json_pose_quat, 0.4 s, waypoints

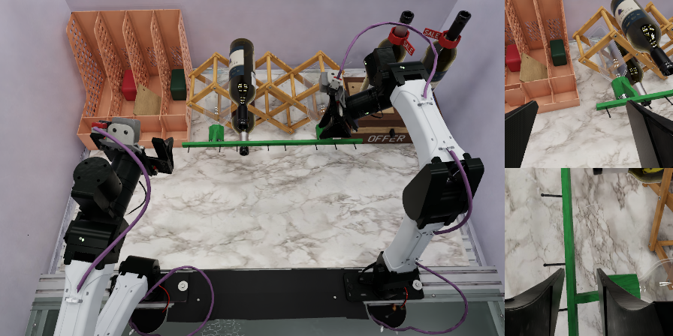R 342 -142 229, 1 82 -57, 100 -4 -5, 31. L 250 256 329, 98 -19 -4, -19 -98 2, 86. Camera -170 42 941, 49 -1 -87, -1 -100 0
{"right": {"position": [0.342, -0.142, 0.229], "rotation": [0.336, -0.647, -0.605, -0.322], "gripper": 0.031}, "left": {"position": [0.250, 0.256, 0.329], "rotation": [0.071, 0.720, -0.062, 0.687], "gripper": 0.086}}

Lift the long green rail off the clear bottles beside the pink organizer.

{"right": {"position": [0.330, -0.140, 0.235], "rotation": [0.344, -0.630, -0.624, -0.311]}, "left": {"position": [0.249, 0.258, 0.339], "rotation": [0.067, 0.704, -0.067, 0.704]}}
